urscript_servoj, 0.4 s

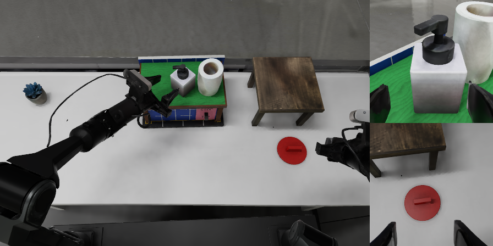R joints -31 46 -54 14 66 -22, 202 -358 283, 59 -10 -80, -17 -99 0, 45. L joints -23 100 -52 42 -34 -31, 419 52 210, 70 -66 -29, -69 -73 -1, 66. Camera 3 5 849, 42 -1 -91, -2 -100 0
servoj([-0.5447, 0.8086, -0.9415, 0.2514, 1.1571, -0.3897]) # right
rq_move(137) # right
servoj([-0.4089, 1.7510, -0.9065, 0.7370, -0.5945, -0.5475]) # left
rq_move(79) # left

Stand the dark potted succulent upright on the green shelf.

rq_move(136) # right
servoj([-0.2999, 1.6723, -0.8286, 0.8021, -0.5913, -0.6244]) # left
rq_move(26) # left
